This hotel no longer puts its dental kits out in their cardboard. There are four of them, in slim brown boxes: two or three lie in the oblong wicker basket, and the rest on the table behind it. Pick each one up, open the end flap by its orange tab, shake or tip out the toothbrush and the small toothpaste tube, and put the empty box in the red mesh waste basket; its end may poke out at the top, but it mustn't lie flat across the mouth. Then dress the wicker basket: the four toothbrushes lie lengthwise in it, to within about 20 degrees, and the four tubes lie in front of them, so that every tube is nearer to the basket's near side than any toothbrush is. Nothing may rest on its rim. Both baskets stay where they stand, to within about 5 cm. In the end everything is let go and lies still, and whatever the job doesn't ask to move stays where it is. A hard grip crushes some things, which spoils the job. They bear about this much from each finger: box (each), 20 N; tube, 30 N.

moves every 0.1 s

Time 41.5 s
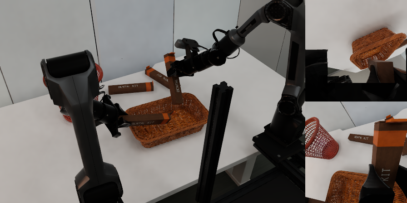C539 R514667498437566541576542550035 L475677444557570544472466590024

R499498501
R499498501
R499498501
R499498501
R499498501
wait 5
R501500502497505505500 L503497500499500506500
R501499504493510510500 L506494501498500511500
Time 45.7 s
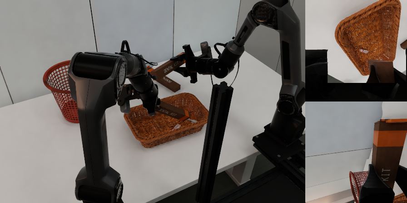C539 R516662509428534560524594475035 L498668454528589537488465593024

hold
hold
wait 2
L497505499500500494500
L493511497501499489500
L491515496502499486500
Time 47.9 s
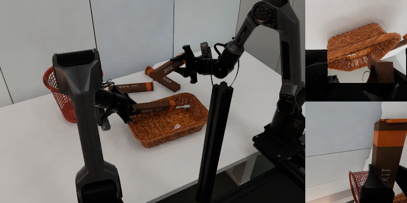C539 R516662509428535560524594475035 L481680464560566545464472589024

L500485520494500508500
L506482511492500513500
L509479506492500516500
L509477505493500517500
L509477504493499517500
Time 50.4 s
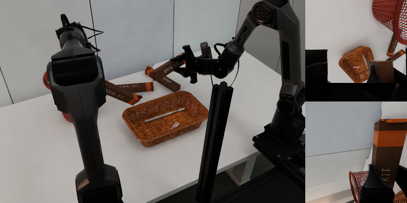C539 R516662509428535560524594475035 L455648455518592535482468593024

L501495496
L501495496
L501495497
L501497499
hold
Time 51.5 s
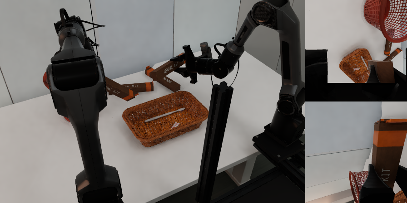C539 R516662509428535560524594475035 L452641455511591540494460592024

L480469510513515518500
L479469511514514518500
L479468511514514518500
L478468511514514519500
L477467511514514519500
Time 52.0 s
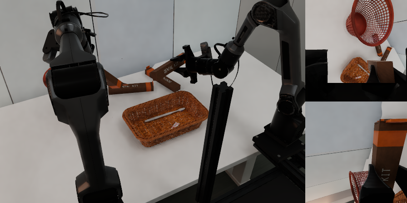C539 R516662509428535560524594475035 L445629458501584554522448582024

L477467511514514519500
L477467511514514519500
L478467511514514519500
L474472515510512519500
L471476520508511518500
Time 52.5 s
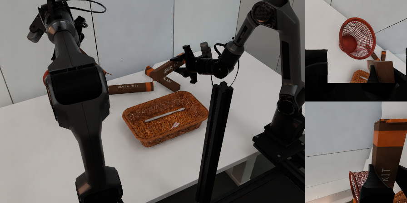C539 R516662509428535560524594475035 L437618460493575565548445568024

L467486525502507517500
L462499529496504515500
L464506528494502513500
L465516526491501512500
L466522525490500511500
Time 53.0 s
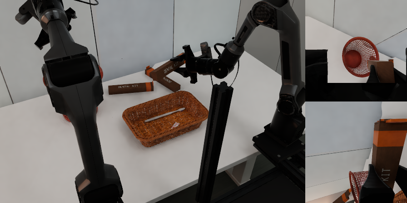C539 R516662509428535560524594475035 L424614470483574565562457565024

L471523522491499509500
L477531519491500508500
L482537517492500506500
L487534514494500505500
L492537514496500504500
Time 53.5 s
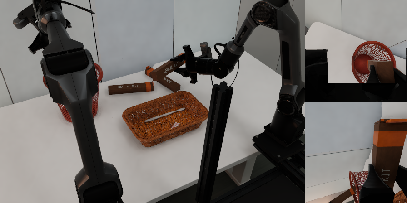C539 R516662509428535560524594475035 L414626477474579555566473570024

L496540513497500503500
L498542512498500502500
L499547512497500502500
L499546512497501502500
L500543512497501502500
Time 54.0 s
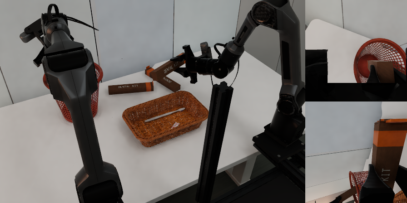C539 R516662509428535560524594475035 L413642480471581551566478572024

L500531509
L500527508
L500524507499501501500
L501524507
L502524506498501501500
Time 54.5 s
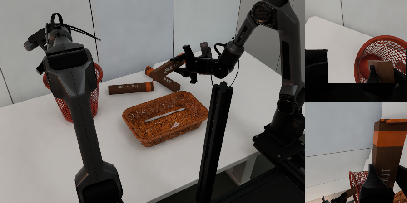C539 R516662509428535560524594475035 L413650481470582550567480572024

L502521506
L501518505
L501517505
L502517505
L502518505499500500500
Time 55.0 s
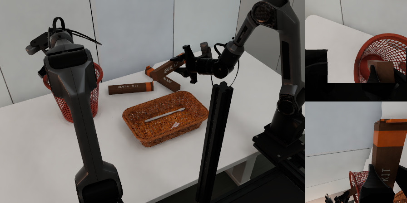C539 R516662509428535560524594475035 L413654482470582549567482572024

L502516504
L502513503
L502509503
L502508503
L502508503
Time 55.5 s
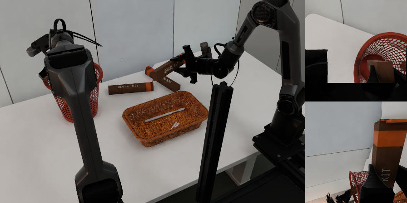C539 R516662509428535560524594475035 L413656483469582548566482573024

L502508503
L502507502
L502505501
L501502500
hold
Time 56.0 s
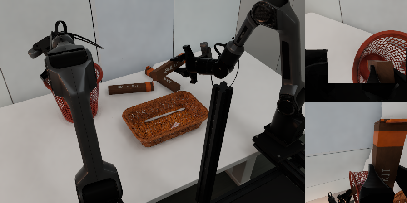C539 R516662509428535560524594475035 L413658483470582548567482572024

hold
hold
L500499500500500501527
L500500500500500501527
L500500500500500500516
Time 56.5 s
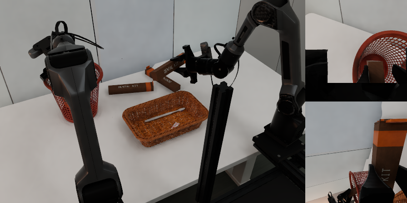C539 R516662509428535560524594475035 L413658483469582548567483572049

hold
hold
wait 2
L506481489
L513463477
L520455472500499498500
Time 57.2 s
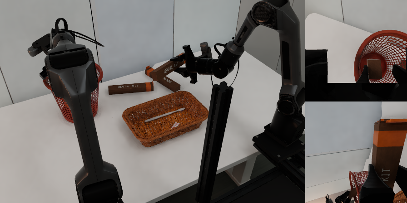C539 R516662509428535560524594475035 L414654481469582548566483573049

L524455473501498495500
L526471482502496490500
L527486488503493485500
L528497494504491481500
L529501497504489479500
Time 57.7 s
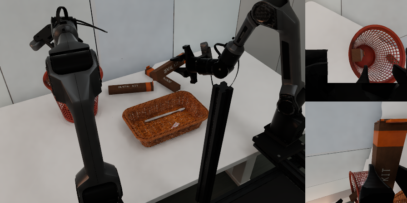C539 R516662509428535560524594475035 L424643475478584550557469576049

L529502499504489478500
L529501499504489478500
L529501499504489477500
L529500499503489477500
L529500500502489477500
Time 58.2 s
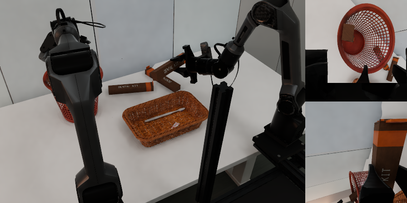C539 R516662509428535560524594475035 L435644476495585553532451581049

L529500499501489478500
L529501499501489477500
L529501499500490477500
L529500499499490477500
L529500500499490477500
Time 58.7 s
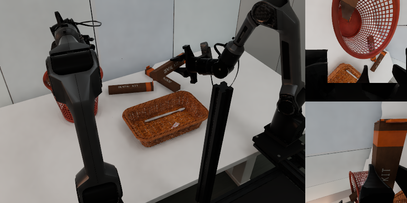C539 R516662509428535560524594475035 L445645477512583555503444583049

L529502499498489477500
L530503499497490477500
L530503500496490477500
L530503500496491477500
L530505500495491477500
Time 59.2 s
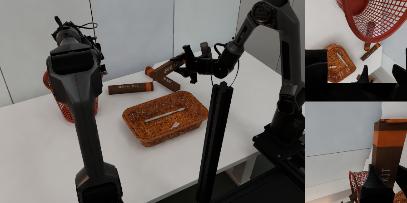C539 R516662509428535560524594475035 L455645478527578557474449582049

L530507499494491476500
L530507499493491476500
L530506499493491476500
L530506499492491477500
L530505499492492477500
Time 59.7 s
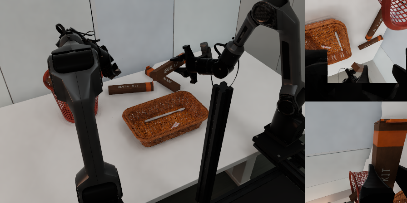C539 R516662509428535560524594475035 L465647479541571557449466579049

L530505500491492477500
L530505500491492476500
L530505499490492476500
L531504499490492476500
L531504499490492477500
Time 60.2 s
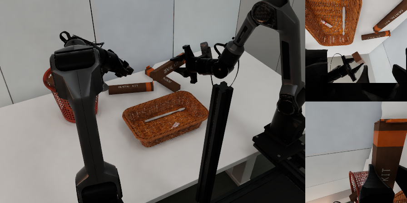C539 R516662509428535560524594475035 L473648480551564557434488574049

L531503499490493477500
L529503499490493478500
L525503499490494480500
L522502498491496483500
L516501497494498488500
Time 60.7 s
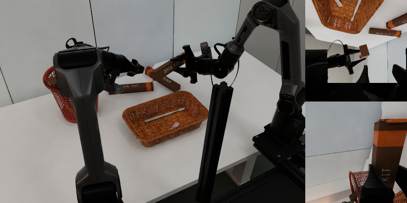C539 R516662509428535560524594475035 L483649481561556557425515565049

L514501497495499490500
L514501497495499491500
L515501497494499490500
L516502497494499489500
L516502497494499489500
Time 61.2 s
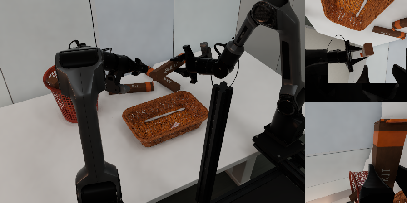C539 R516662509428535560524594475035 L486650482564552557425525561049

L514501497495499491500
L510500496497500493500
L508500496498501495500
L506500496498502497500
L505500497499502497500
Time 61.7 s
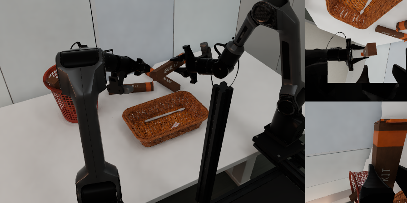C539 R516662509428535560524594475035 L488650481565551557425530559049

L506500497499502497500
L505500497
L503500498
L502500499
hold
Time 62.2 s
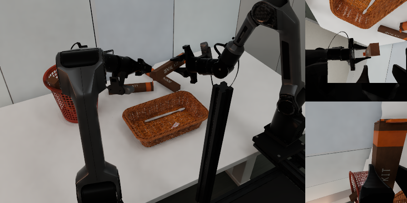C539 R516662509428535560524594475035 L489650481567550555427533560049

hold
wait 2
L509509507499501500500
L519517514498502499500
L521517517
L519514519
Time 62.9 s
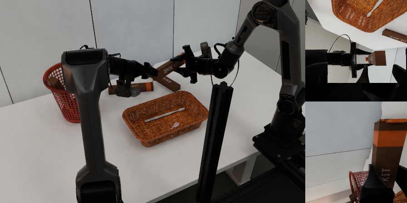C539 R516662509428535560524594475035 L496656483570550551429536561049

L514510519
L512508519
L508505515501499501500
L506503514
L505502512
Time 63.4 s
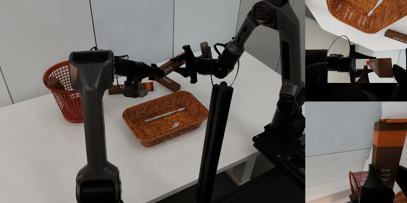C539 R516662509428535560524594475035 L501660487570550550430536562049

L504502511
L504502511
L503501511
L503501511502497500500
L503500510502497500500
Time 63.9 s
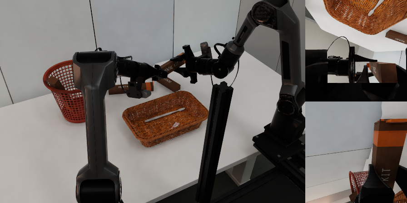C539 R516662509428535560524594475035 L504662490570550551430536561049

L501499509
L499498507
L497497507
L497496506
L497496506
L497496506
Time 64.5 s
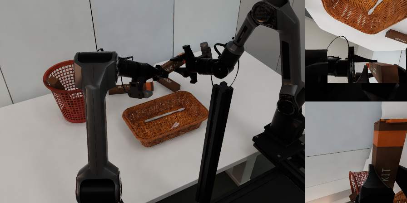C539 R516662509428535560524594475035 L504662491570550552429536561049

L498497505
L498498503
hold
hold
hold
L500500500499500500495
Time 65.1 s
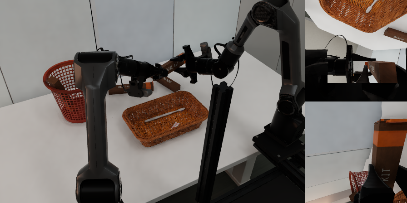C539 R516662509428535560524594475035 L504662492569550553429535561049

L500500500499500500495
L500500499499500500492
L500501499500501500492
L500501499500501501492
L500501499500501500492
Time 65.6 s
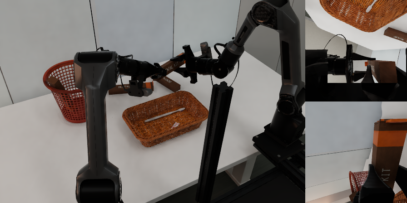C539 R516662509428535560524594475035 L504661492569550553428535560036

L500501499500501500492
L500501499500500500492
L500500499500500500492
L500500499500500500492
L501500499500500500494
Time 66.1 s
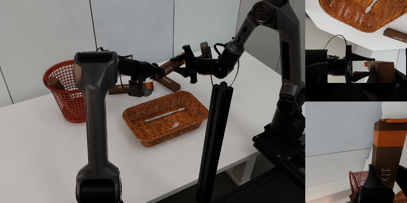C539 R516662509428535560524594475035 L503662492569550553428535560024

L502500499
hold
hold
L501500499500501500507
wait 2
R500500500500500500521
R500500500500500500521
R500500500500500500513
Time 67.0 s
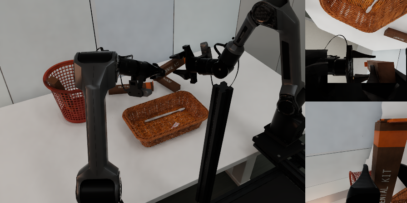C539 R516662509428535560524594475054 L504662492569550552429535561023

hold
hold
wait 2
R510496492
R519492485
R523487487
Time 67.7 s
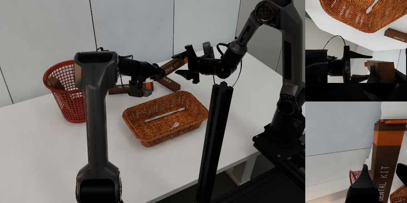C539 R518660507428535560524594475054 L504662492569550552429535561023

R523484494
R518482508
R515483516
R510490521
R507494524
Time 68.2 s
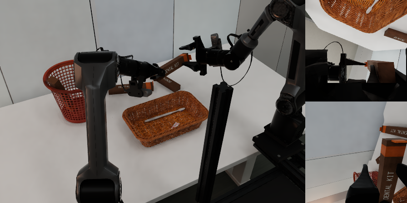C539 R524654512428533561522594475054 L504662491569550552429535561023

R506499523
R508503521
R510507519
R512507518
R513506517
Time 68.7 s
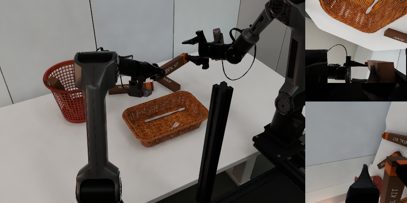C539 R528653521428533560522594475054 L504662492569550552429535561024

R513504517
R512505518
R511505520
R505507520
R499507519
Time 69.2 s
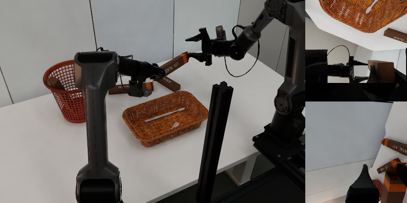C539 R531655529428533560522594475054 L504662492569550552429535561024

R492508516
R487509513
R494508514500500499500
R501507515
R504505511
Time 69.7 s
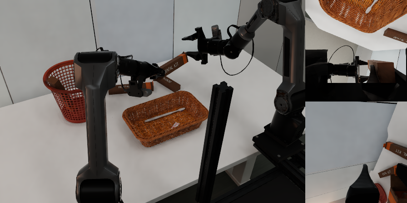C539 R529657535427533560522594475054 L504662492569550552429535561024

R509503508
R511502505
R512502504
R511501503
R510499503
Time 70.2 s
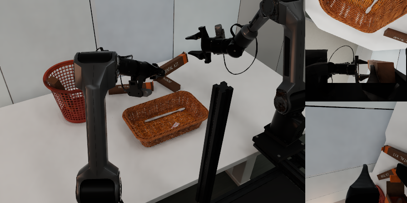C539 R533658537428534561523594474054 L504662492569550552429535561024

R509498503
R509497502
R508496502
R505496501
R502495500
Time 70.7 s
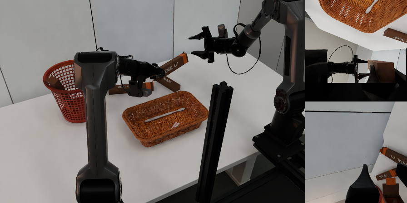C539 R536658538428535560523594473054 L504662492569550552429535561024

R500495500
R500495500
R500495500
R500495500
R501496500
R501497500
hold
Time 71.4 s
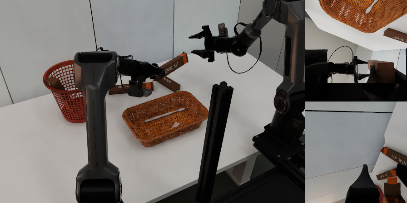C539 R536657538428534560523594474054 L504662492569550552429535561024

hold
hold
hold
R497503500503500493512 L494504487504503504500
R494505501505499486512 L487508474509506508500
R494506501505499485506 L486507475510506508500
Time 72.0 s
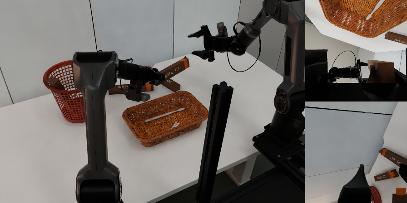C539 R535657539429537561530593478065 L503664486569552550430529566024

R492507501506499483500 L482505475512506509500
R492509501506498482500 L479505473512506510500
R493508501505498484500 L482503477510505508500
R493508501505498483500 L481505475511506509500
R492509501506497482500 L480506472512507510500
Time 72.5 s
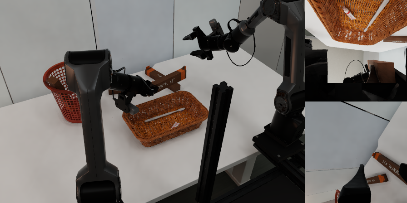C539 R533659539435545561547587485066 L497667476568554551434512575024

R493508501505498484500 L483505476511506508500
R493508500504497483500 L482505475512507509500
R492510500504496481500 L480506472512507510500
R493510500503496484500 L483505476510505509500
R492512500503495483500 L482506474511506509500
